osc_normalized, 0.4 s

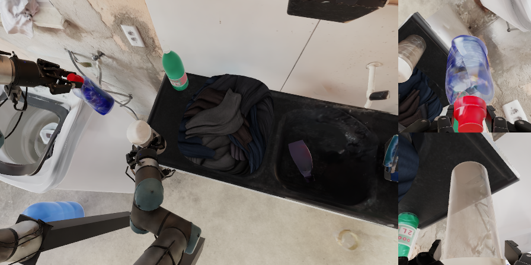R 510 -83 208, 57 54 -62, -70 71 -3, 87. L 619 137 407, 44 -31 -84, 60 80 2, 46. Camera 389 -446 960, 26 20 -94, 28 -95 -13

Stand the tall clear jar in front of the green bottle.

[0.016, 0.020, -0.021, 0.000, 0.000, 0.000, -1.00, 0.000, 0.000, 0.000, 0.000, 0.000, 0.000, 0.88]
